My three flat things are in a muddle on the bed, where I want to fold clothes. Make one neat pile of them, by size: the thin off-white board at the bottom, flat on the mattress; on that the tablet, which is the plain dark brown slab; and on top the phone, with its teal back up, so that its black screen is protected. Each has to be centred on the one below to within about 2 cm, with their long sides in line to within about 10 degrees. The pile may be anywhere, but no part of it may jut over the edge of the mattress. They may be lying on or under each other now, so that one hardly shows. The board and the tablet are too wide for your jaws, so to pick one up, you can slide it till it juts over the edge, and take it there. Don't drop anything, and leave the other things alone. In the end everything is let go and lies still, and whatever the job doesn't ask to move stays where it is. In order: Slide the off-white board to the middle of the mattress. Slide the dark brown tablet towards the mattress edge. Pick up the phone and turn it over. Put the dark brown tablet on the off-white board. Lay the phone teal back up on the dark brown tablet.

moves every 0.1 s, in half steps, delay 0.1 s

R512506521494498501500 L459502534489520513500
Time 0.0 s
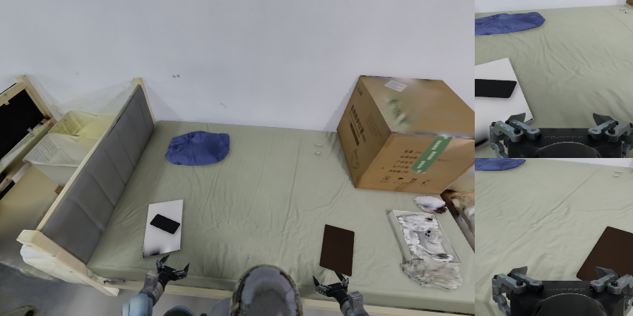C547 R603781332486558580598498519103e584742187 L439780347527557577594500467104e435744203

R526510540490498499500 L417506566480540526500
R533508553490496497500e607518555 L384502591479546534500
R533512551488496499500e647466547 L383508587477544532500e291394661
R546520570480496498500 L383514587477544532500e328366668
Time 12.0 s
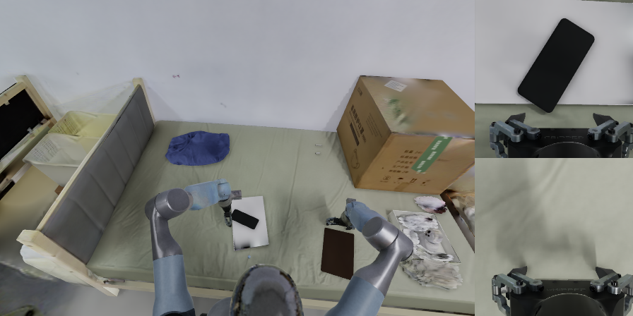C547 R649811400505598520597500476104e623674322 L497800408514599501507500400104e442670349

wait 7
R497502486
R494502474
R491502465
R491502463
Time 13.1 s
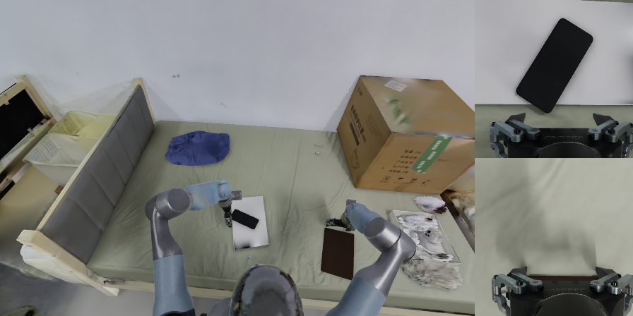C547 R648811398506598521597500476104e624673321 L497800407514599501507500400104e443670349

R491502463498498500500
R491502463
R491502463
R490502461
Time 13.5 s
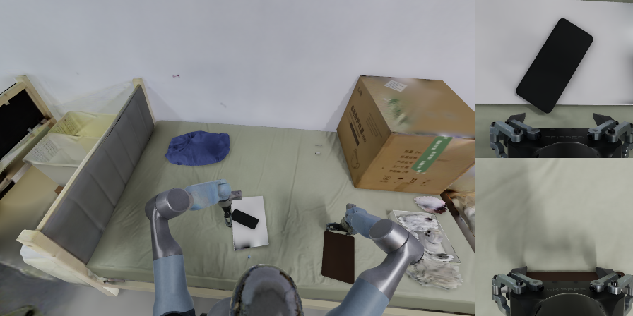C547 R646811392505598521597500476104e626669318 L497800407514599501507500400104e443670349

R490502461498498500500
R491502463
R493502463
R493502463498498500500
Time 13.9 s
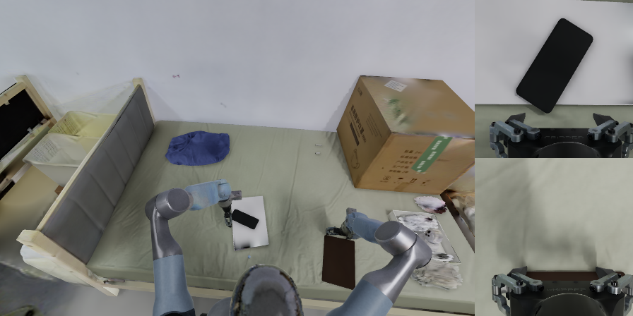C547 R644811386505598521597500477104e628666315 L497800407514599501507500400104e443670349

R491502463
R491502463
R490502461498498502500
R492502461
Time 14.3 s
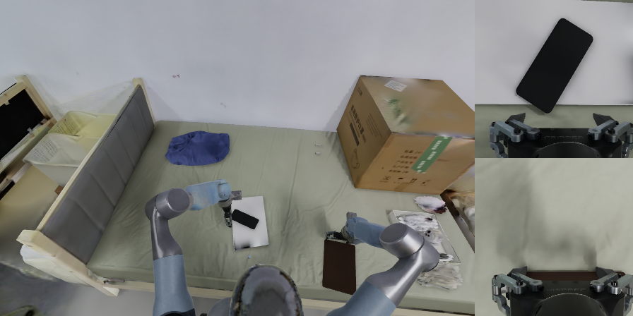C547 R642811379505598521598500479104e630663311 L497800407514599501507500400104e443670349

R493502463
R491502463498498500500
R491502463
R491502463
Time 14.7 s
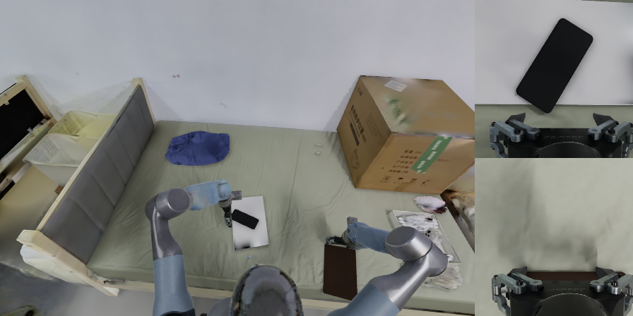C547 R641811374504598521598500480104e631661308 L497800407514599501507500400104e443670349

R496502474
R499502486
R502472500
R505444510
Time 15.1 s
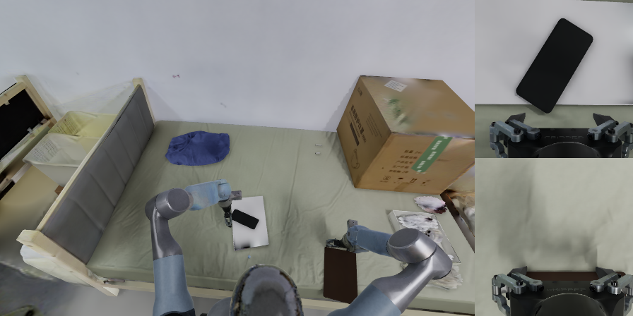C547 R640810370504598520598500480104e632660306 L497800407514599501507500400104e443670349

R504454518
R503480514
R502496502
R502496502
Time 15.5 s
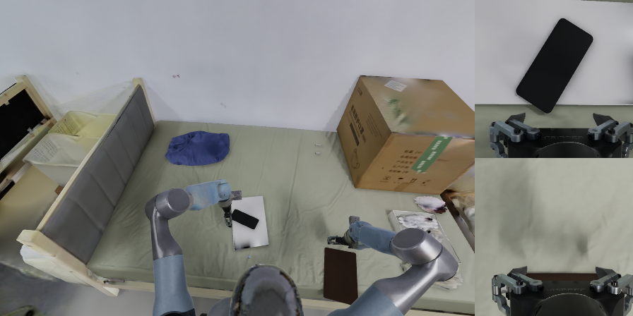C547 R640804371504598520598500480104e632656304 L497800407514599501507500400104e443670349

R502496504
R500496504
R500496504
R502498502
R502498502
hold
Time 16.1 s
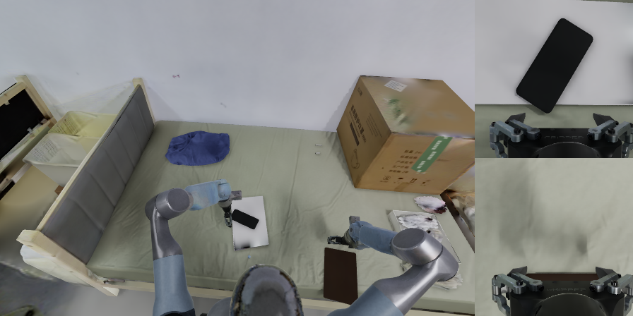C547 R640804372504598520598500480104e632656303 L497800407514599501507500400104e443670349

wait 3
R497478510523494514460 L528488503497518494500
R494456519547490528460 L557478505497538486500
R497452510553492535460 L566478516498546482500
R489448517554490537475 L562486515498544482500
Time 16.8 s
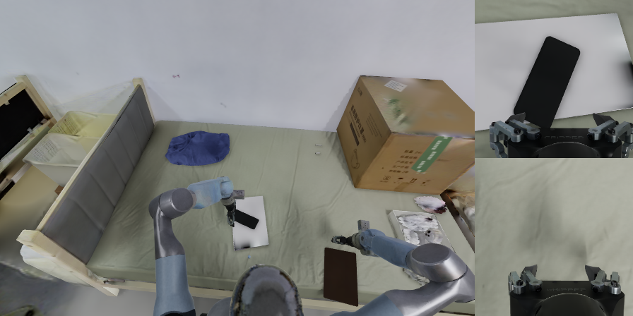C547 R640798375490591541598516487069e640658290 L505797407521598495488498401104e446671350

R496448518553490535487 L556496515499538484500e521546514
R502448518553492533495e549590391 L549500514499534486500e519552514
R505456510553492533500e541612400 L539504513499526488500
R505460506555492535500 L531502511499518492500
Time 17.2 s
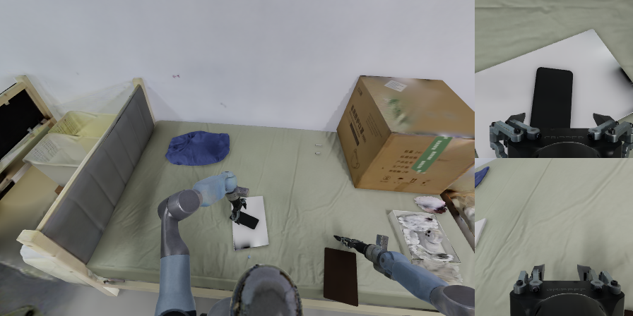C547 R637787378464563569590544507051e651672267 L516796408529595486461499408104e451678353

R508468475544504538500 L513502509500508496500
R509480443530514540500 L503502508
R499502404515518539500 L496500504
R493522378505520536500 Le486514499
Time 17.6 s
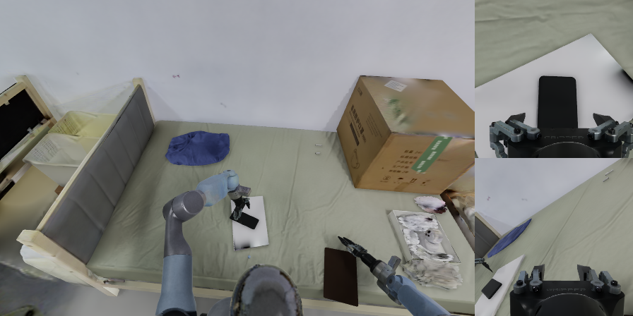C547 R637781371455528584575563519051e653690251 L519797409531594484455499411104e453682354

R496524366501526538500e453578330 Le484516499
R489518373501524538500e446554362
R491520372503522536500
R492524370501522536500
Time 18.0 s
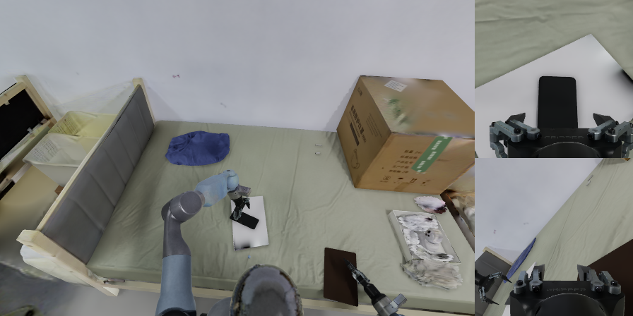C547 R637785344464515592558581509051e645704221 L519797409531594484455500411104e452683354

R492530368499522536500
R490530366499522536500e432524412
R494530366499522536500e426524414 Le488514499
R496530366501524536500 Le488514499
